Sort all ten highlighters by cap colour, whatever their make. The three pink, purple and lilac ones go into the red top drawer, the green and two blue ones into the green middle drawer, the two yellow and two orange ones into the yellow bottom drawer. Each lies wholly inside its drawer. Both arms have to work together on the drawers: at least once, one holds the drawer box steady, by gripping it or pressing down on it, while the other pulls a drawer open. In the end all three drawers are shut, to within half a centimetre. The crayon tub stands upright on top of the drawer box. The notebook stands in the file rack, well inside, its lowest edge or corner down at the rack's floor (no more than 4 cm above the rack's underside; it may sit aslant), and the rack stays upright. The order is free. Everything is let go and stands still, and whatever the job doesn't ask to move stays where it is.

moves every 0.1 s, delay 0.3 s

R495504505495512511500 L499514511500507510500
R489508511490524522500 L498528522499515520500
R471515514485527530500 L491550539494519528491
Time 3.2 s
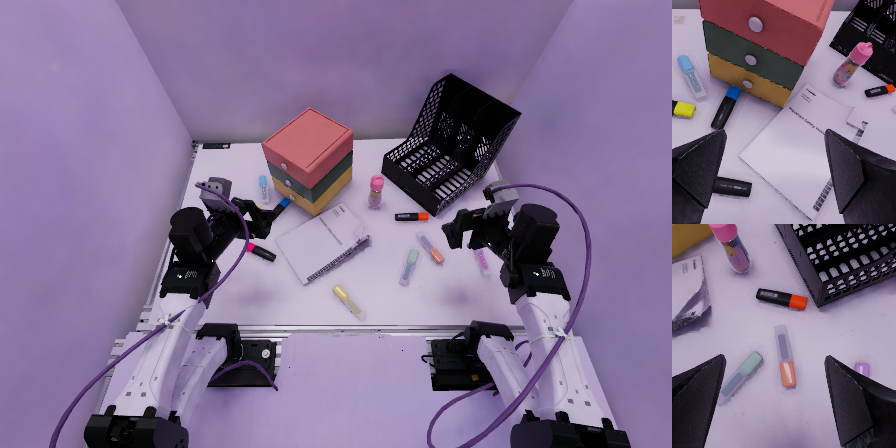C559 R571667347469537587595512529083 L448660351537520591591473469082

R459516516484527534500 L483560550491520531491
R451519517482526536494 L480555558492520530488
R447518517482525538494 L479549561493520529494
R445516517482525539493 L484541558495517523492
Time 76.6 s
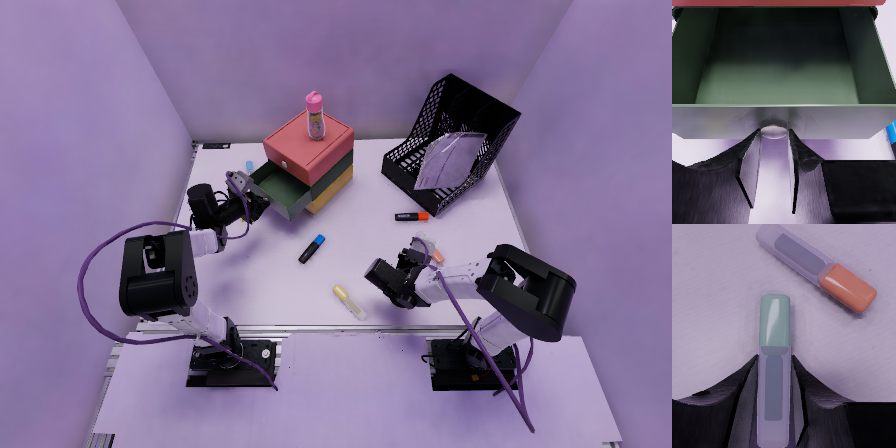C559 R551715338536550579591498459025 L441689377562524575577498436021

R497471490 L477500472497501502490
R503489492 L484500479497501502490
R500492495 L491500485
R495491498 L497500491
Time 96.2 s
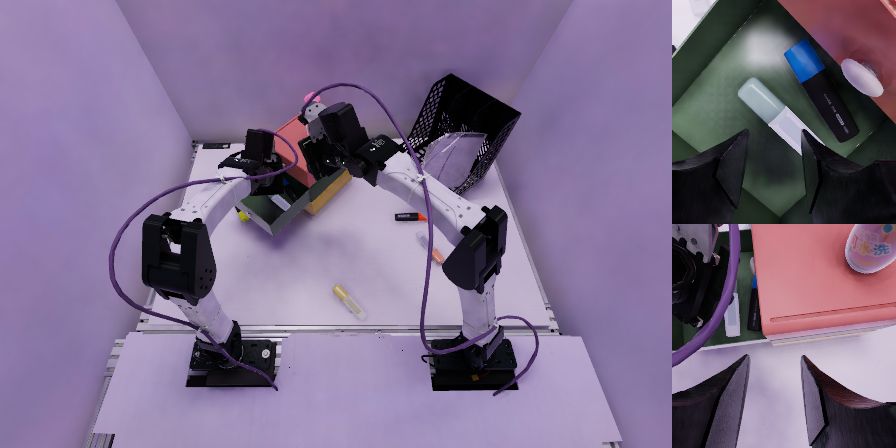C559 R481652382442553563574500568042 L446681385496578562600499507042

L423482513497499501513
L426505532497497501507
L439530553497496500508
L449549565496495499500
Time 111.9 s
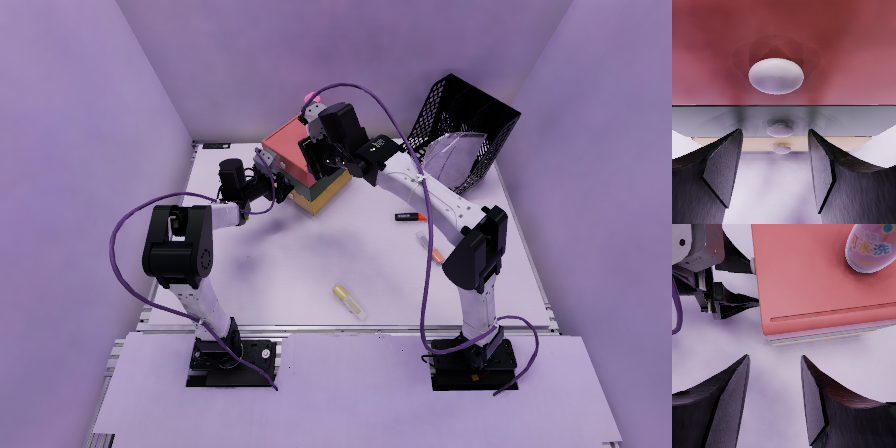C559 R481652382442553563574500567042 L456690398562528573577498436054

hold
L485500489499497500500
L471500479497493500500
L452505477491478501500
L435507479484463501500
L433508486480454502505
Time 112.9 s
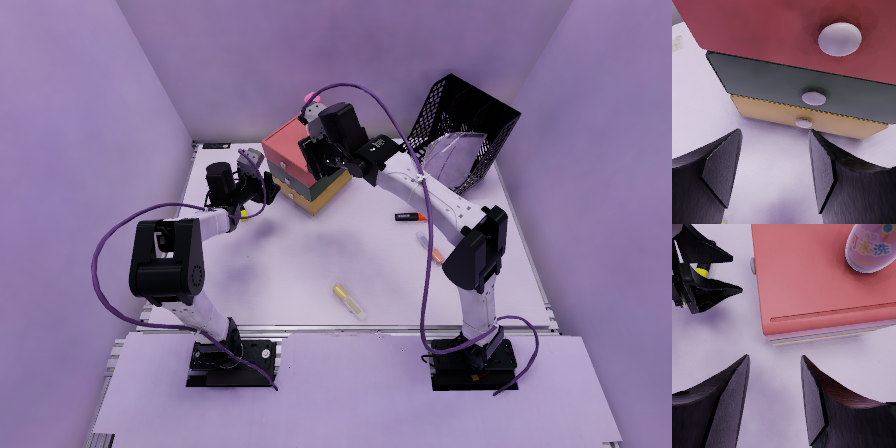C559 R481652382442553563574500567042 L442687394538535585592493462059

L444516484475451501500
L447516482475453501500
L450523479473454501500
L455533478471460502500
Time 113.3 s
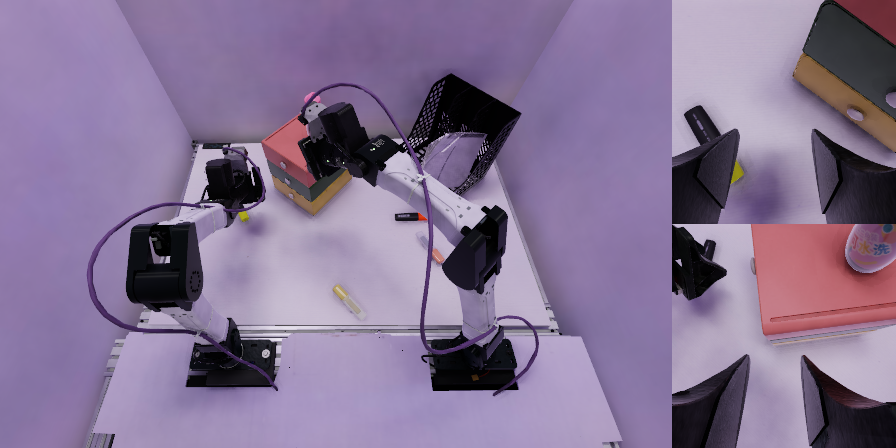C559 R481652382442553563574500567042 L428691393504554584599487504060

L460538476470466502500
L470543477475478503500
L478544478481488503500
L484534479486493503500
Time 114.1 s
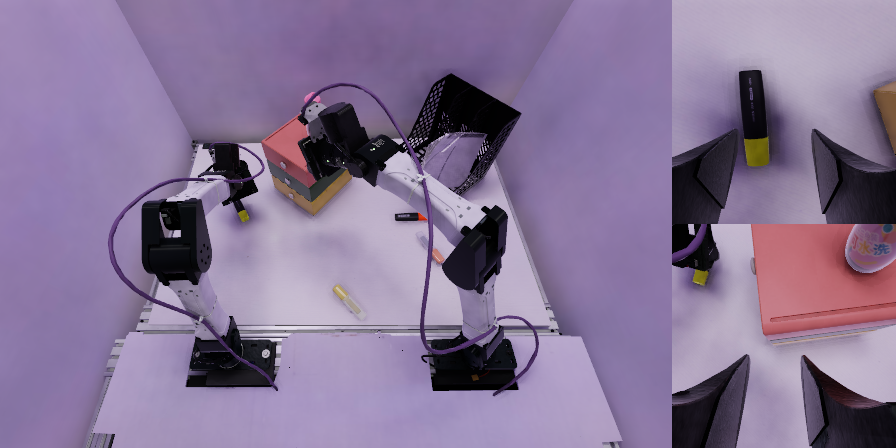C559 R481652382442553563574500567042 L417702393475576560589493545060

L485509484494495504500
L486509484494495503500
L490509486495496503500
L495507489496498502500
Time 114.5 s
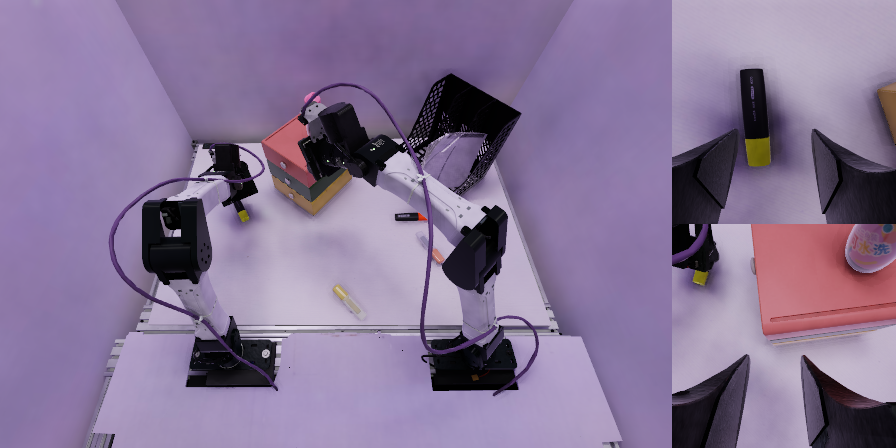C559 R481652382442553563574500567042 L416703393474576559588494546060

L499503494
hold
L502497501
L502497502
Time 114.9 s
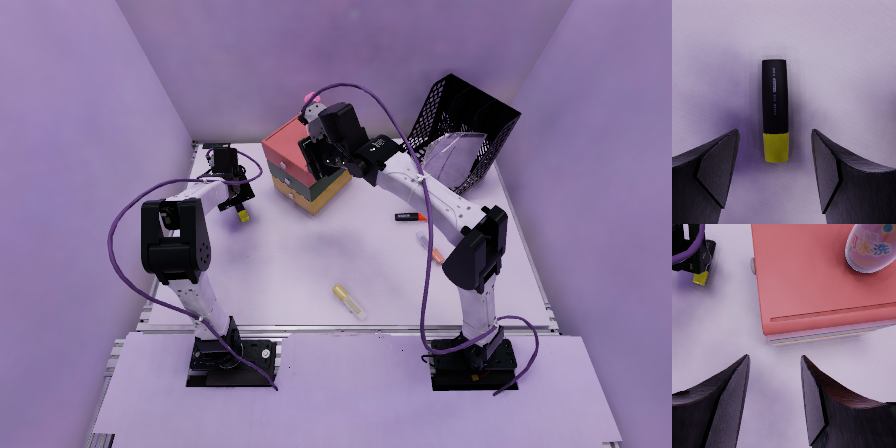C559 R481652382442553563574500567042 L413705389470579554587499550060

L502498502
L502497502
L502498502
L502498502
L502498502
L502498502
L501498502
L498511507502500499500
L496524512503500499500
L496535514
L494546512
L494544507499500499500
L494535506
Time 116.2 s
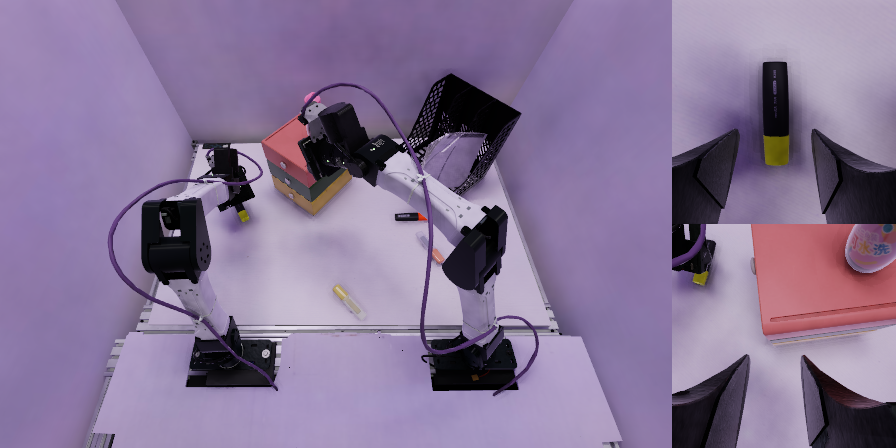C559 R481652382442553563574500567042 L413709391469577556587498550060

L495520506
L497515504500501500500
L497515500
L497515498
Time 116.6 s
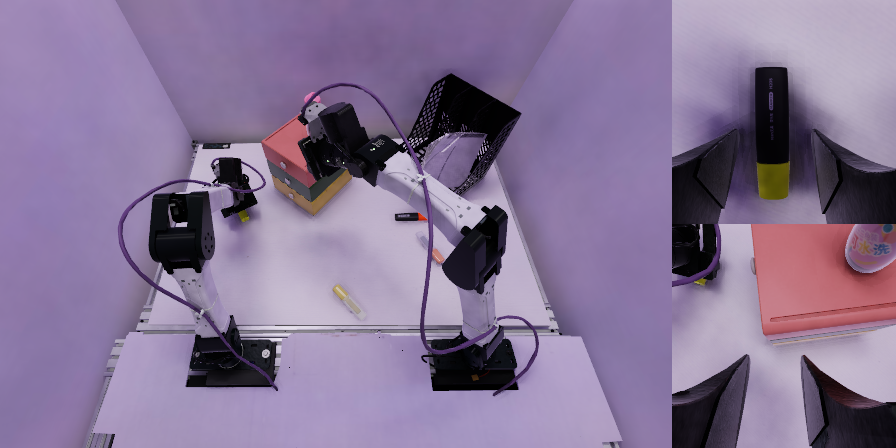C559 R481652382442553563574500567042 L412717393469577556586498550060

L497516498497501499500
L497516498497501499500
L498516497497501499460
L498516495496501499460
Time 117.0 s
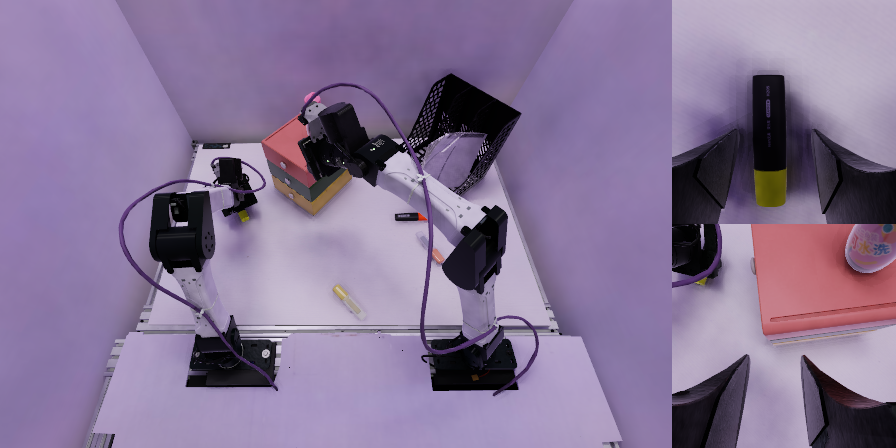C559 R481652382442553563574500567042 L412716393469576557586498550060

L500516493495501499460
L502515492495501498474
L503515492495501498475
L502515492495501499475
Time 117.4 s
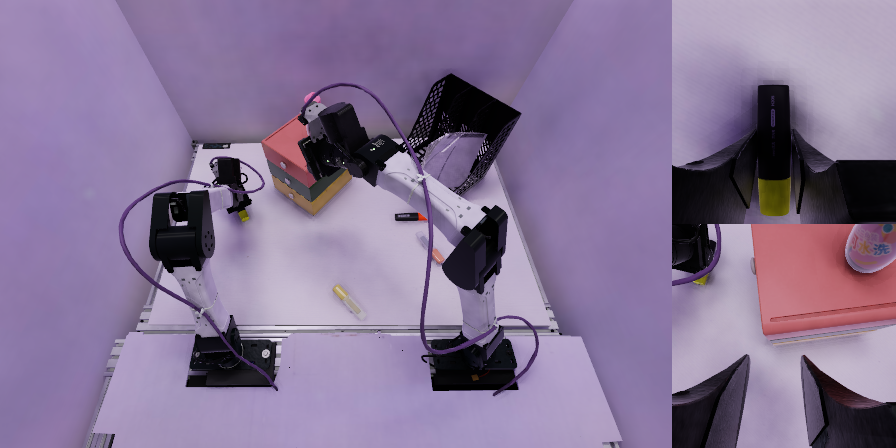C559 R481652382442553563574500567042 L410716394468575558586498550026

L503502490495501499490
L505490488495501499490
L506474485495501499490
L508458483495501498490
L509446485497501499490
L509436494
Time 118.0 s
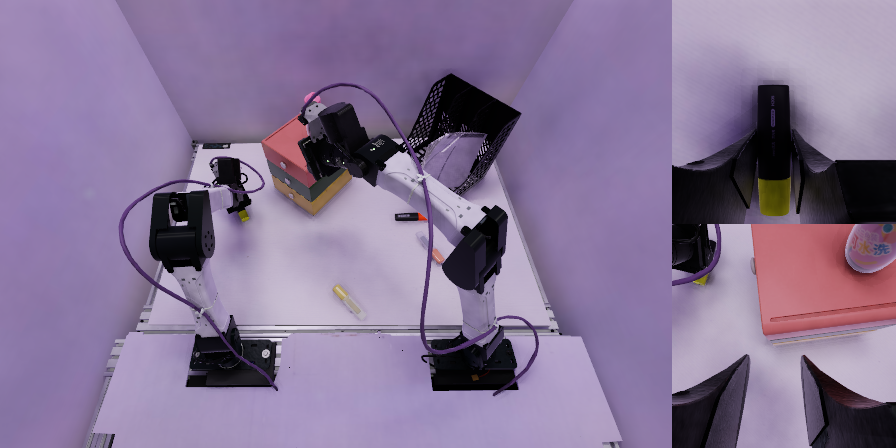C559 R481652382442553563574500567042 L411716393469576556586498550026

L507447500503500499490
L506464500
L506480499
L506486498
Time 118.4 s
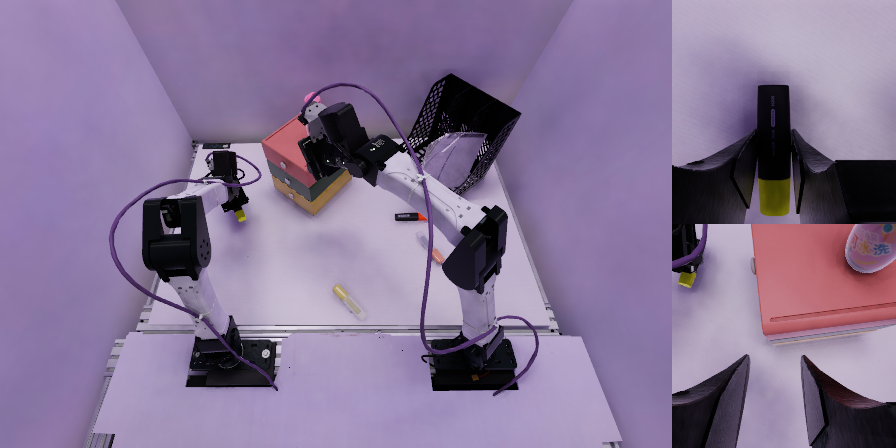C559 R481652382442553563574500567042 L411705389469578554587500550026

L505484502
L505483504503500500490
L505483505504500500490
L504484505504501500490
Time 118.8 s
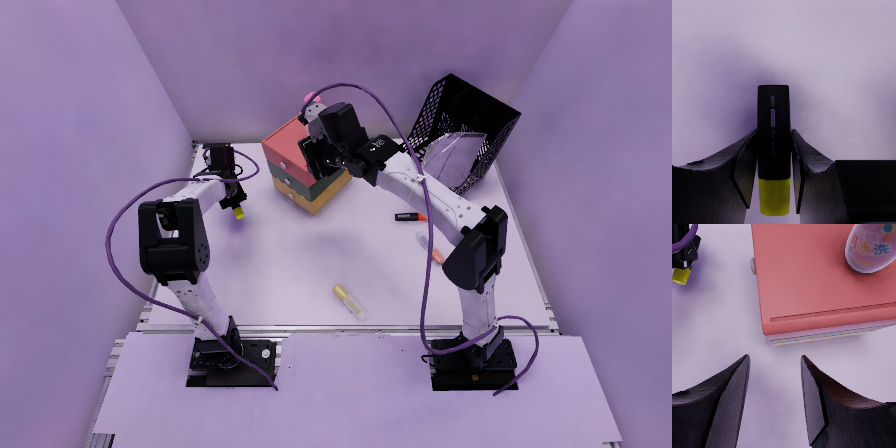C559 R481652382442553563574500567042 L411704388469580552586501550026

L502488504503500500490
L500493502
hold
L499503499
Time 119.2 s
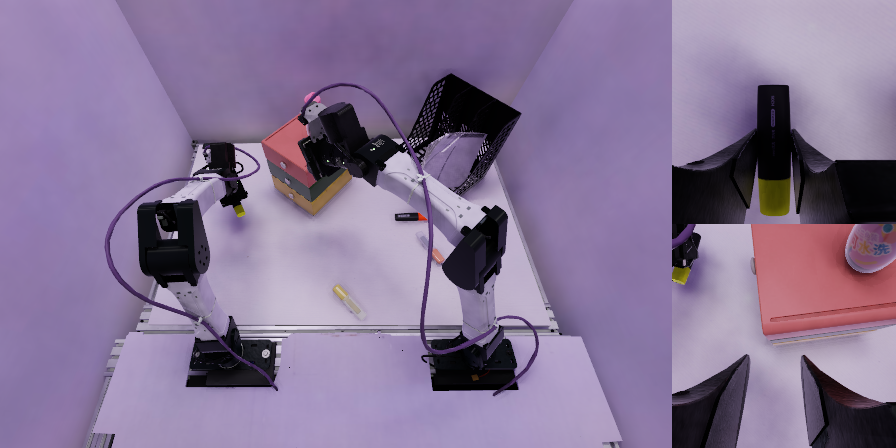C559 R481652382442553563574500567042 L413700389470579554587499550026

L499504498
L500503499
L499503499
L499503499
L500503499
L500503499
L499503499
L499503499
R513504497500501501500 L488503496502504501490
R525508494501502502500 L477504493504508501490
R547520485499503500505 L458508482506507502490
R561518482499504501505 L438505475508504503490
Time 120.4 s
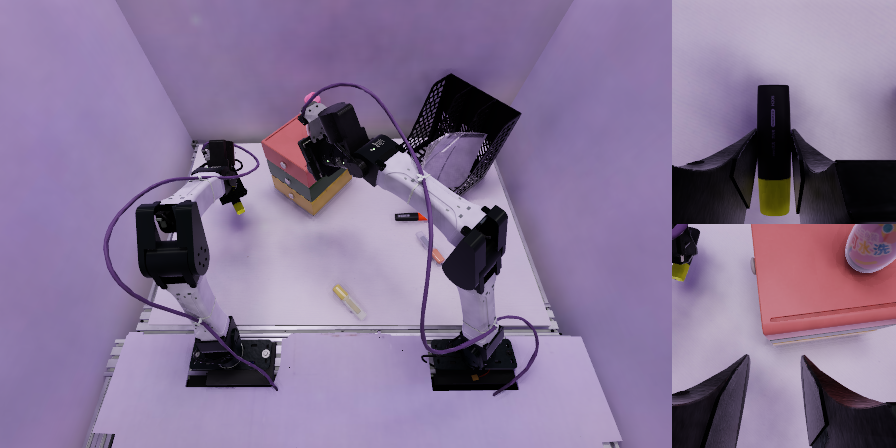C559 R481653381443553562574500567042 L413699389470578555586498550026

R571516483499506501507 L444514480508501503490
R572519483499505500500 L459525488508500503490
R569526481498504499506 L483534496504502501490
R568533479497502498500 L497539497500503500490
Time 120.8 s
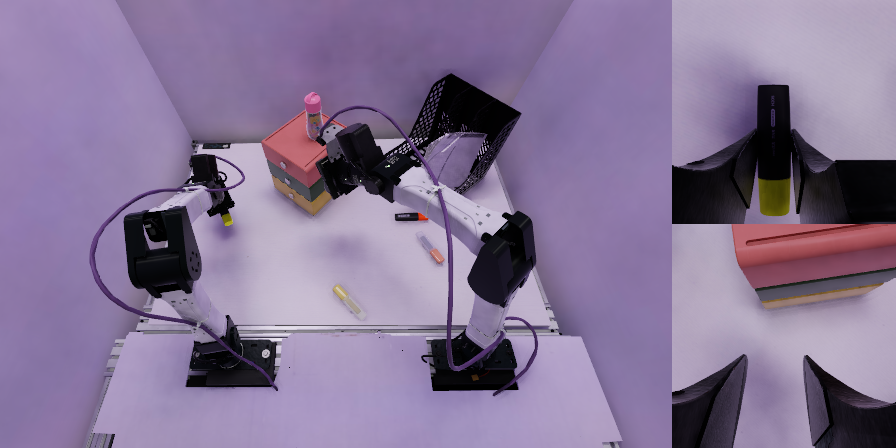C559 R499665373449561561577501564048 L397705379469578555586498551026

R568537478496502497506 L501532498498503499517
R568536478497501497500 L501523496497503499517
R567535478497501497506 L501506497498503499516
R566535477497500496500 L500494498499503500500
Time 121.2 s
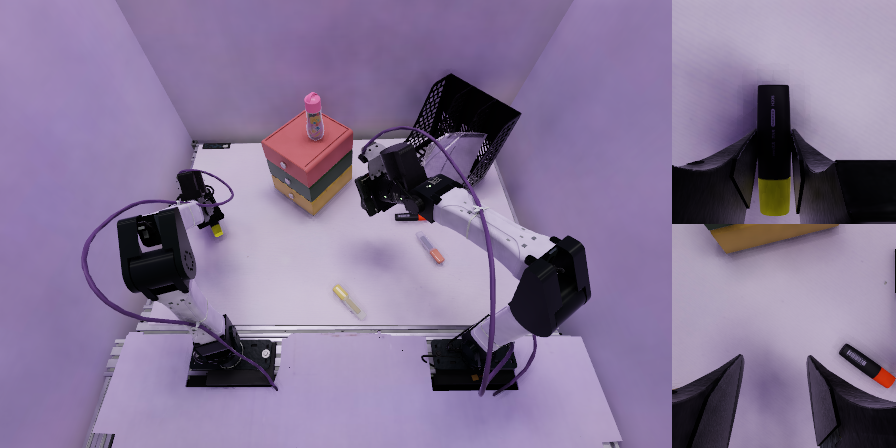C559 R523675365456567560582501558054 L394714376468577555585498552026

R566535479497500496506 L500494498499503500500
R566536480498500496500 L500494499
R561536486499502497505 L499493501
R555535491501504498500 L499493502
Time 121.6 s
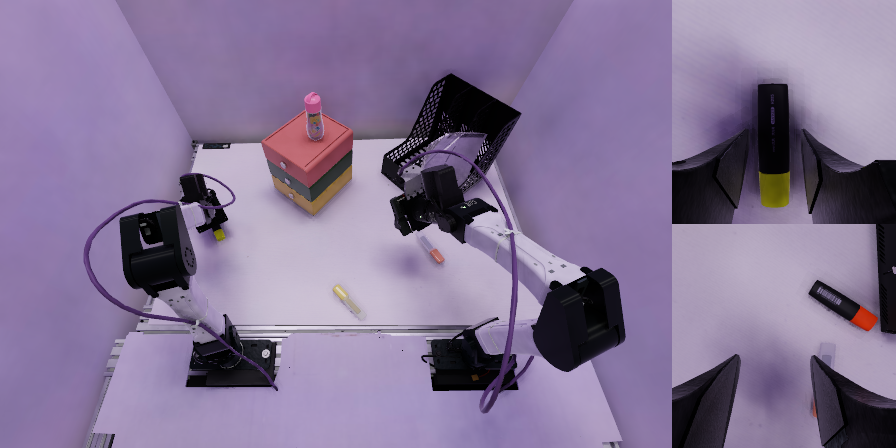C559 R546686358464572559585500552060 L394715375469578554585499552042

R531534496499502499500 L499493503
R513535497497501500500 L499493503
R499524500498498501500 L498493503
R497517501498498502500 L498494503
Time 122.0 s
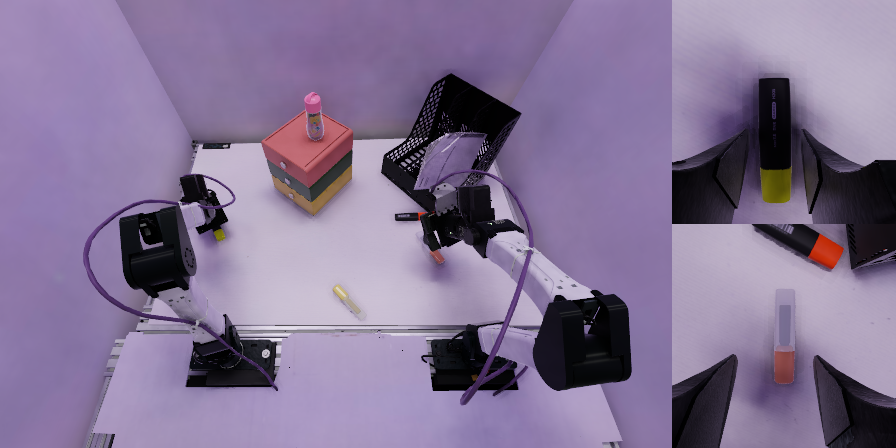C559 R566698353473576559590498544064 L394715375469579553586499552042

R497509501 L498497502
R497506501 L498500500
R496506500 L498501499
R496507499499498502500 L499501499
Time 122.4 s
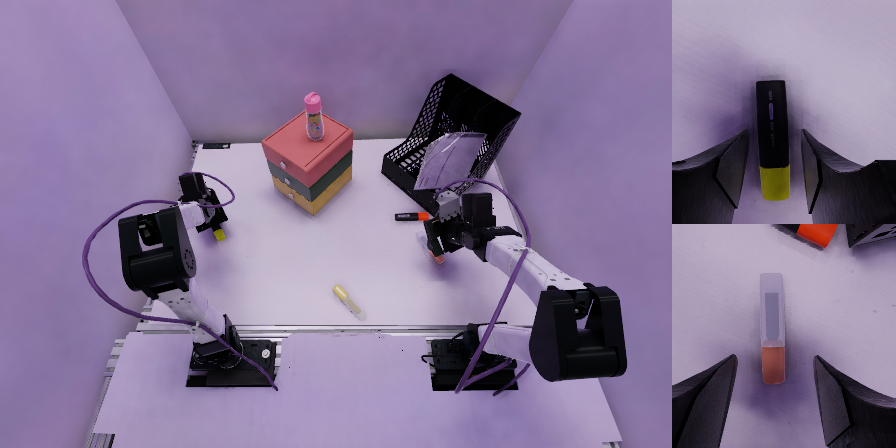C559 R567702353473576559590498543064 L394713376470578555587499549042

R497507498
R498506498
R499503499
hold
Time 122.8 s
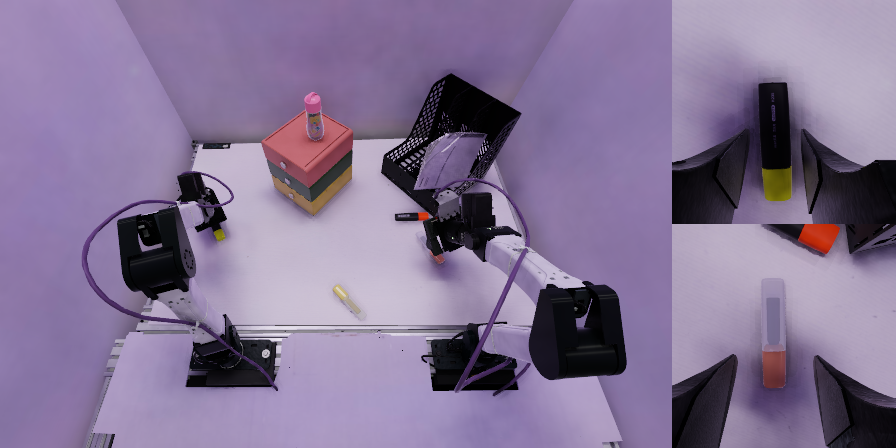C559 R566703353471576558590500544064 L394713376470578555587499550042

hold
hold
hold
R499509507502500500500 L506486496500503499500
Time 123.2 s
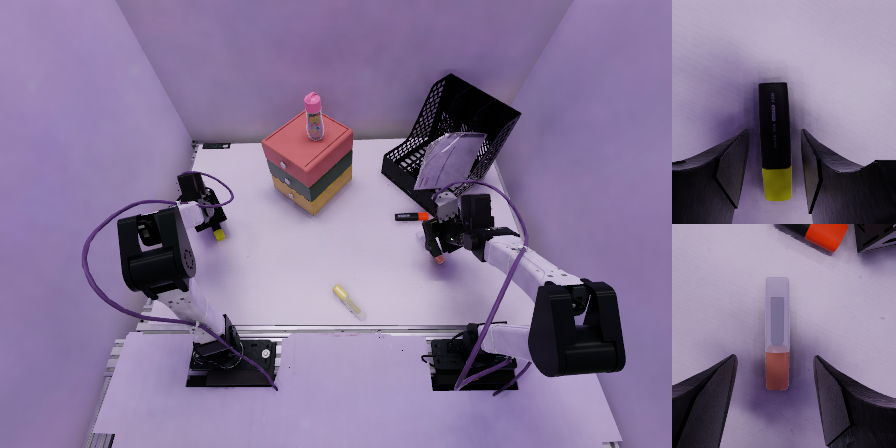C559 R566704353470576558589500545064 L394713376470578555587499550042

R498519515505500500500 L512470493500506498500
R497529515504500500500 L528455505511519499500
R496532514503500500500 L542445520522531500500
R496524512503500500500 L554457525527540500505
R496518511503501500500 L563476522526544500505
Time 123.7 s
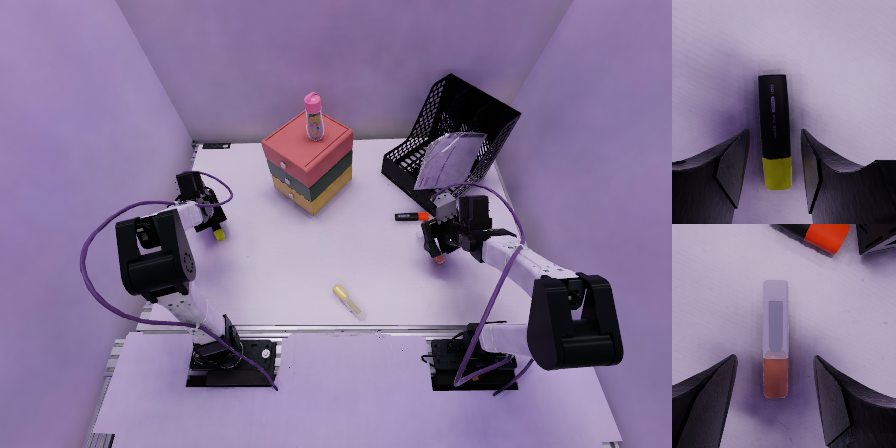C559 R566710354470576557589501545064 L396707374473578557588497547042

R496509508 L567491518524546500506
R498509500499501499500 L567493516524546501500
R499509494496501499460 L565487515526546501505
R500510492495501499460 L565483514528545501500
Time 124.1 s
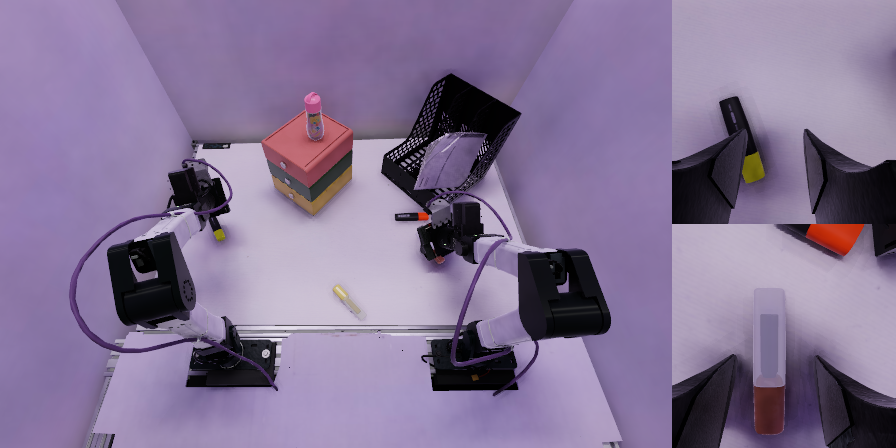C559 R565716358469574560589499546064 L409696380497561579599489512047

R501510492495502499460 L564484515529544501505
R502510490495502498474 L564489514529543502500
R502510490495502498476 L565506515525539502500
R502510490495502498476 L565518515523534502500
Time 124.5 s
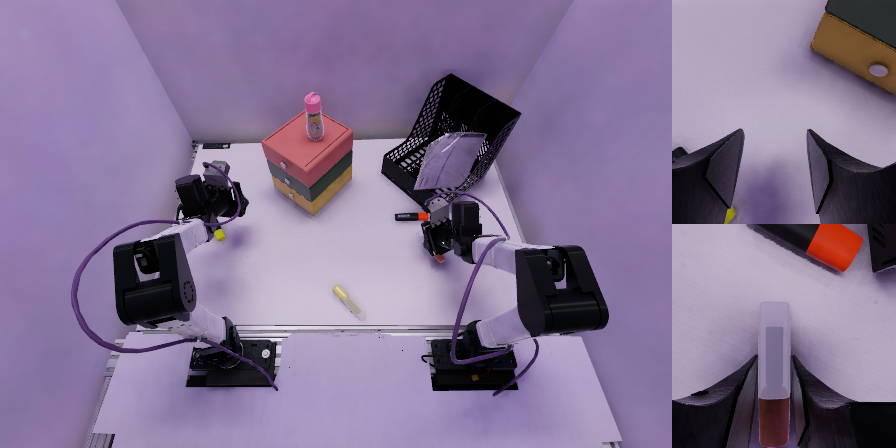C559 R564716359469573561589499546026 L424691385529541586596491472052

R504491487495501499476 L562537514513523500500
R505472483495501499490 L557550514504514499500
R507453481495501499490 L546539515500507499500
R507435486 L536523520499503499500
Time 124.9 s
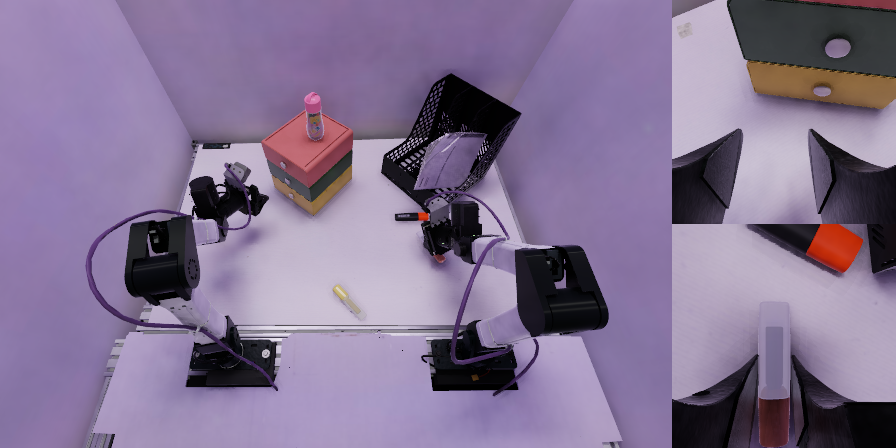C559 R564716359469573561589499546025 L441697391555527579582499443054

R505444497 L525504523501501499500
R505466498 L520497522503501499500
R505488495 L514503511
R505495496 L510511503
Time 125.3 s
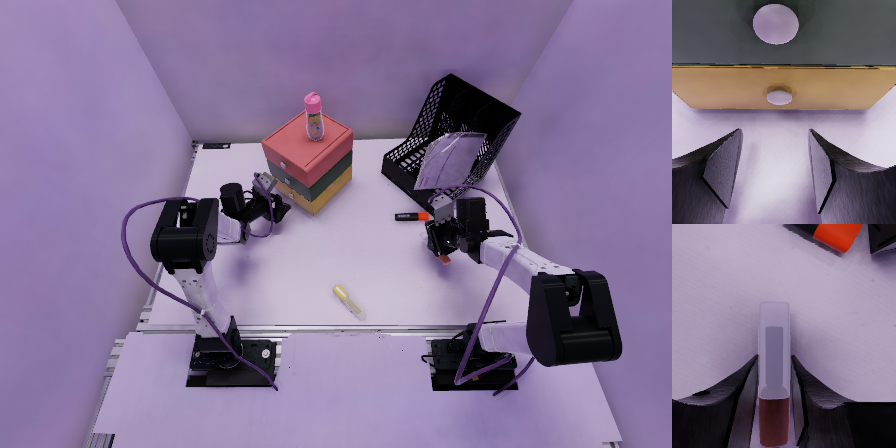C559 R565702354469575559589500546025 L453706395561528574577498436054

R504491502 L507513499497500499500
R504489505 L506511499497500499500
R503488507503501500490 L506511499497500499500
R502488508504501500490 L506511498497501498500
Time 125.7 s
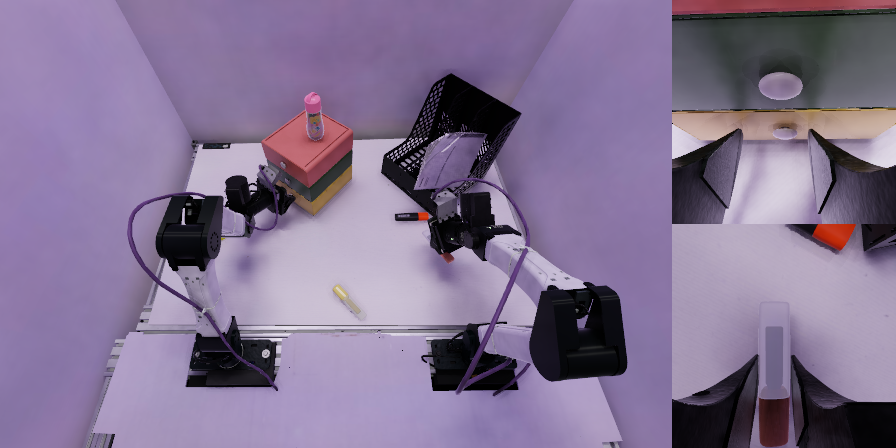C559 R565702351470578555589502546025 L455705398562526574577501436054

R500491506503500500490 L505509498497501498500
R500494503 L504505499
R500496502 L502499501
R500497501 L502496501
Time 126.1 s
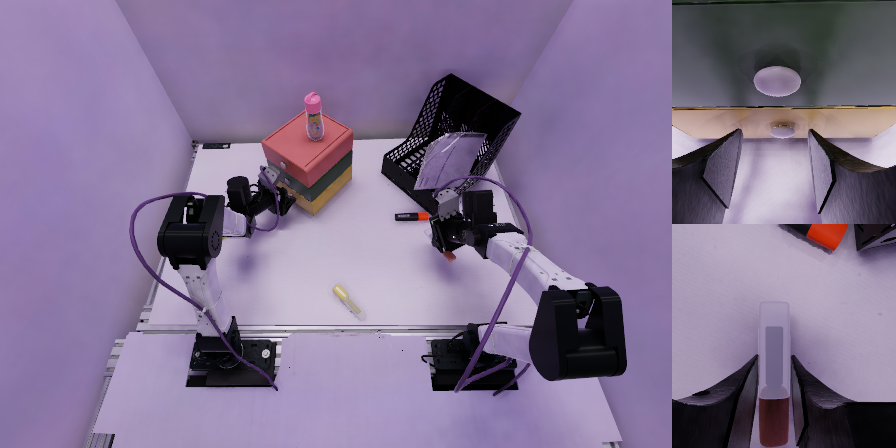C559 R566700353470577556589501546025 L456708398562528573577497436054

L501497501
hold
hold
hold
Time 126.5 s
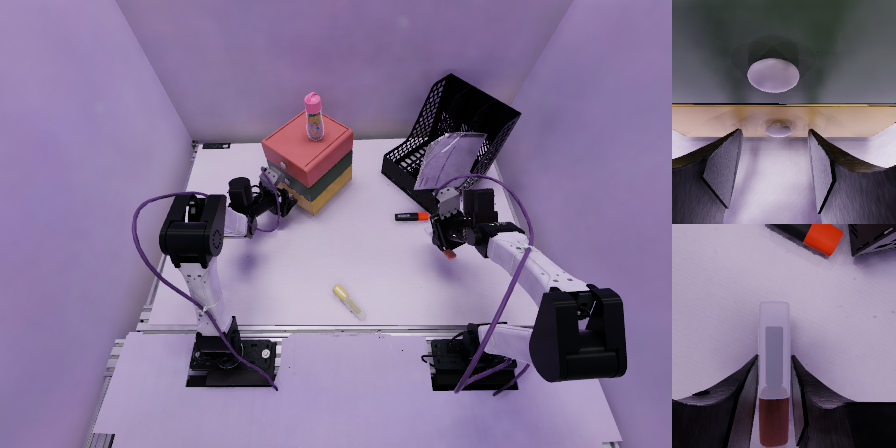C559 R566699353470576557589500546025 L456708398562528573577497436054

hold
hold
L500500499500500500460
L501500500500500500460
L501500500500500500460
